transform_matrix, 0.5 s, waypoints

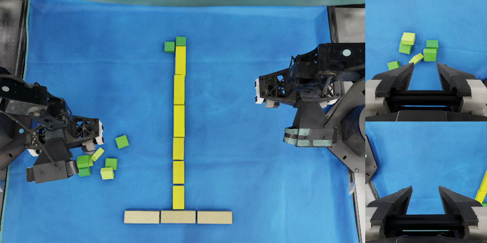R 41 -220 164, 0 -1 -100, 0 100 -1, 47. L -63 229 83, -31 -9 -95, -17 98 -3, 41. Camera -158 8 801, 23 -2 -97, 0 -100 2
right matrix: -1.000 0.004 0.004 0.041 0.004 1.000 -0.011 -0.220 -0.004 -0.011 -1.000 0.164; gripper: 0.047
left matrix: -0.934 -0.172 -0.313 -0.063 -0.153 0.985 -0.085 0.229 0.323 -0.032 -0.946 0.083; gripper: 0.041

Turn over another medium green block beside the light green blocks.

right matrix: -1.000 0.000 0.003 0.041 0.000 1.000 -0.012 -0.220 -0.003 -0.012 -1.000 0.165; gripper: 0.048
left matrix: -0.930 -0.182 -0.319 -0.067 -0.176 0.983 -0.048 0.238 0.322 0.012 -0.947 0.074
